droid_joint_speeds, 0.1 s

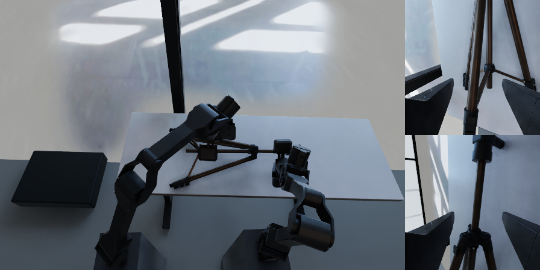R joints -21 83 26 15 -14 74, 337 -337 104, 76 -4 -65, -65 -4 -76, 59. L joints -46 120 116 -68 -15 51, 362 -59 226, 41 -4 -91, -91 7 -41, 61. Camera -108 -5 957, 54 -4 -84, -3 -100 3

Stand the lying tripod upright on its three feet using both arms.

[-0.01, 0.06, 0.03, -0.01, 0.00, 0.24, 0.31, -0.01, 0.13, 0.20, -0.15, -0.01, 0.21, 0.29]
